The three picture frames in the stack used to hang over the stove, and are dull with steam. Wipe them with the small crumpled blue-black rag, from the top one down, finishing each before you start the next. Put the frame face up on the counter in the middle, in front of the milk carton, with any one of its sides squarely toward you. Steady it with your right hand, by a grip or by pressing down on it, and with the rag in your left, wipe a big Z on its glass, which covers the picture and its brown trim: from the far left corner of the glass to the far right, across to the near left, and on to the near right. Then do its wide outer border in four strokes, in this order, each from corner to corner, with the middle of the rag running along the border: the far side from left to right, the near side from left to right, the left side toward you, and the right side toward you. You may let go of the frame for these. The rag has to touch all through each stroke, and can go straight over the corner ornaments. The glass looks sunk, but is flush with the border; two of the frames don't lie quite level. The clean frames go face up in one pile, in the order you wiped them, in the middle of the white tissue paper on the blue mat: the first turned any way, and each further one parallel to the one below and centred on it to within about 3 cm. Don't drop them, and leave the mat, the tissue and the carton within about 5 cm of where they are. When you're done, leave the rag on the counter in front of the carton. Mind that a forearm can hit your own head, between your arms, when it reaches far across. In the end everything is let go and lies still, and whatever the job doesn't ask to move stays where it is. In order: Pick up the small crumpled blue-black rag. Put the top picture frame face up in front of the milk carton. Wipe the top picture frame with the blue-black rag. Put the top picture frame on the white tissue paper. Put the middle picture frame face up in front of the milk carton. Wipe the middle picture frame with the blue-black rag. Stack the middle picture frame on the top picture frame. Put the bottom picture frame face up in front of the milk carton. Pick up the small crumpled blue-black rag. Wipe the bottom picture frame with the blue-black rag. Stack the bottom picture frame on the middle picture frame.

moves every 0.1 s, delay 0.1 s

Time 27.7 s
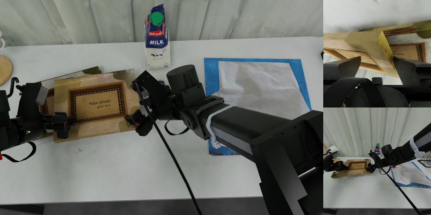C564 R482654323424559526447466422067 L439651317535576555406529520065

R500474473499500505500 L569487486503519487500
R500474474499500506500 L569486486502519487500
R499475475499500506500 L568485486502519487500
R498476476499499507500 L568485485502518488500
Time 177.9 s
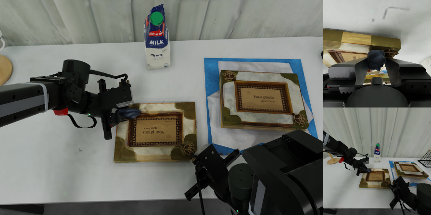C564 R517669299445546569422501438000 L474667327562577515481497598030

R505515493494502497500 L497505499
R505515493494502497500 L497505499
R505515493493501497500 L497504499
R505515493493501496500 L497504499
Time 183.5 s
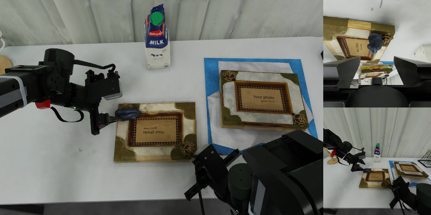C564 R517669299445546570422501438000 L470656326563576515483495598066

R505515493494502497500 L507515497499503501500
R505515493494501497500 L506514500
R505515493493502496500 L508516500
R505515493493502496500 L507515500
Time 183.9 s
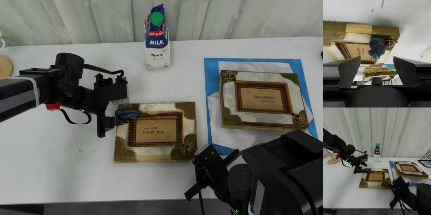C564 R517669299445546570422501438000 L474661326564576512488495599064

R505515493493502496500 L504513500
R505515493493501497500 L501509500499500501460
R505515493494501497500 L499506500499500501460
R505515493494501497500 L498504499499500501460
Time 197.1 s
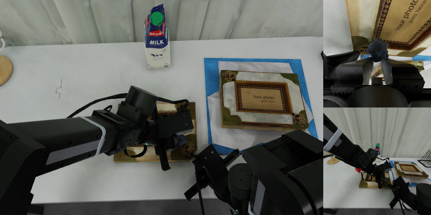C564 R517669299445546570422501437000 L505662310561577517479495598013

R505515492493502497500 L473498517
R506515492493502496500 L474499516
R506515492493502496500 L473501516
R506515492493502496500 L472502516
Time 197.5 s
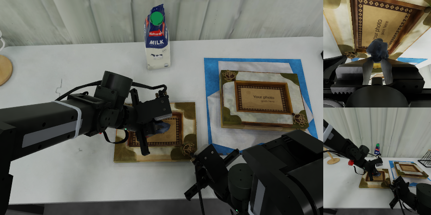C564 R517669299445546570422501438000 L495660317562577517479495598013

R506515492494502496500 L474501515
R505515492494502497500 L473502516
R505515493494502497500 L472502516
R506515493493501497500 L474502514
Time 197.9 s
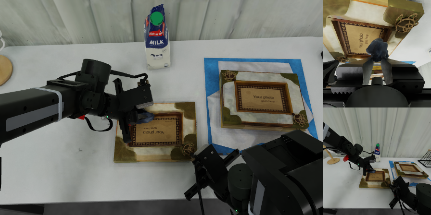C564 R517669299445546570422501438000 L485660324562577517479495598013

R506515492493501497500 L473504514
R505515492493501496500 L473507516
R505515492493502496500 L474508515
R506515492493502496500 L485513506498501500490
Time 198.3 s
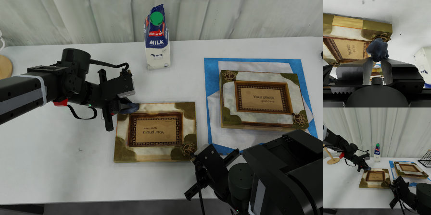C564 R517669299445546569422500437000 L474660332562577517479495598013

R506515492494502497500 L495517498
R506515492494502497500 L499518493498501502490
R506515493494502497500 L496517493497500504490
R505515493493502496500 L511516492497501503490
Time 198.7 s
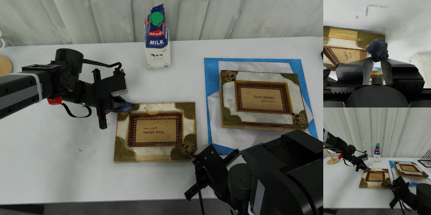C564 R517669299445546570422501438000 L471663333562577517479495598013

R505515492493502496500 L527515490497502502490
R506515492493502496500 L538515489497502501490
R506515492494501497500 L543516487496502501490
R506515492494501497500 L541516487495501502490
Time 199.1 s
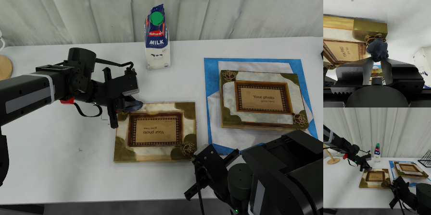C564 R517669299445546570422501438000 L480663334563576518481493598013

R505515492493501497500 L539516487494500502490
R505515492493502497500 L539516487494500503490
R506515492493502497500 L539516487495500503490
R506515492493502496500 L538516487495500503490
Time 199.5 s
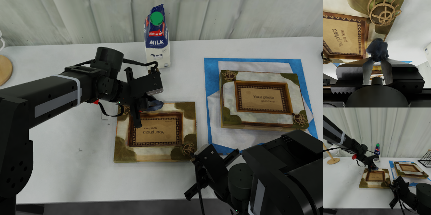C564 R517669299445546570422501438000 L497663334563576517481494598013

R506515492493502496500 L539516488495500503490
R506515492493502496500 L538516488495500503490
R506515492494502497500 L537516488496500503490
R505515492494501497500 L522516488496500503490
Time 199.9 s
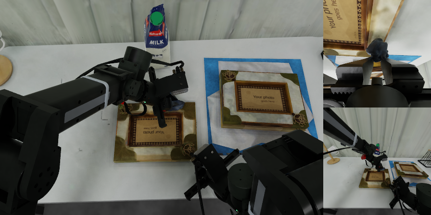C564 R517669299445546570422501438000 L512663333563576517481494598013

R505514493494501497500 L517516490496500503490
R505513493494501497500 L516515492496500503490
R505514492494501497500 L519515491496500503490
R504506494494501497500 L509502493498500502490
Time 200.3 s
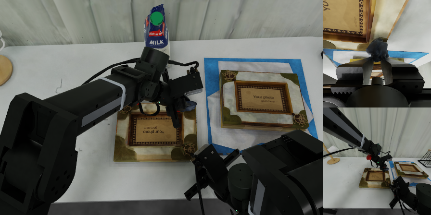C564 R517669299445546570422501438000 L518663333563576516481495598013

R503499495494501497500 L498487498500500501490
R503500495495501498500 L495488500
R502502497497501499500 L497494503
R501502498 L498502500
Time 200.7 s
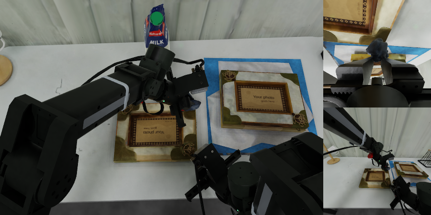C564 R518669298447551568421499438000 L519660332562577516481495598013

R502501498 L498503500
R502501498 L498503500
R501502499 L499503500
L499503500
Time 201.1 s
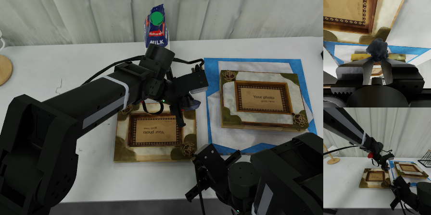C564 R518669297447551567421499438000 L519660332562577516481495598013

L499503500
L499502500
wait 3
R503490500500500500514 L488499492
R505480500500500500507 L475497484
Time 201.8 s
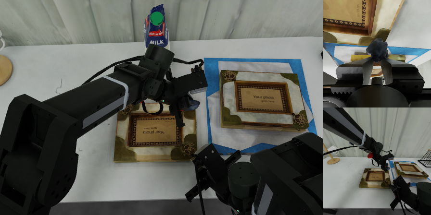C564 R518669297447552567421499439001 L518661332562577516481495598013

R504476501 L475492486
R509477502504499501507 L475490489502500497490
R516482499504498501511 L474494484502501497490
R516484499504498501507 L478496483
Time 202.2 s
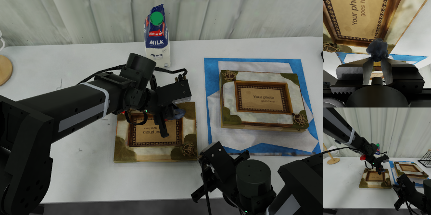C564 R524665295450556566419498441015 L505661323560578515480496598013

R516482500505497502514 L478494484
R518482499505497502514 L476494482502501498490
R516483500505497502508 L478495485
R516483499505496501514 L477496485
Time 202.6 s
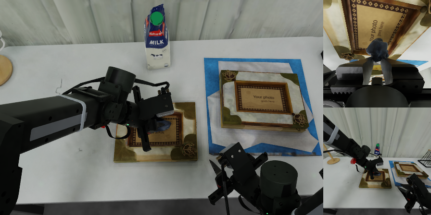C564 R533662294451556567419497442028 L495662316560578516480496598013

R518483498505496501514 L475495482501501497490
R517484499505497501508 L478495484501501497490
R506487501505496501500 L478495484501501498490
R498489503506496501500 L475496482
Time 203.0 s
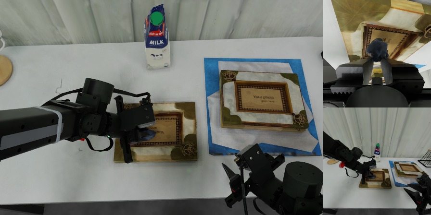C564 R540659292450556566419497442041 L486662309561578516480496598013

R496490505506497501500 L478496483
R496490506506497501500 L480499485502501497490
R497490506506497501500 L482500486502502497490
R497489506506497501500 L484500487501502498490
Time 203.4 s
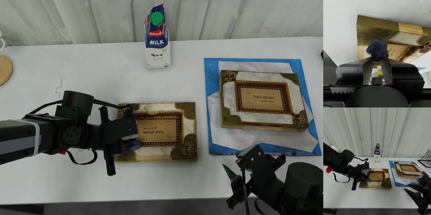C564 R540659292449555566420497441041 L477663303561578516480496598013

R498492505504498500500 L487499490
R498495503 L492498493
R499497501 L497501496
L500504499
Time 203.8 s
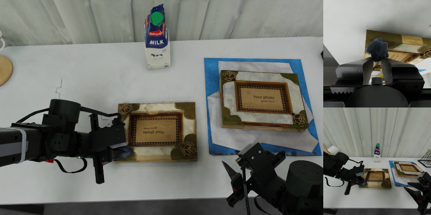C564 R539657293448552567421499439041 L472664300562577516481496598013

L500506499500500500490
L499508499
L497510498499499504490
L495511496499499505490
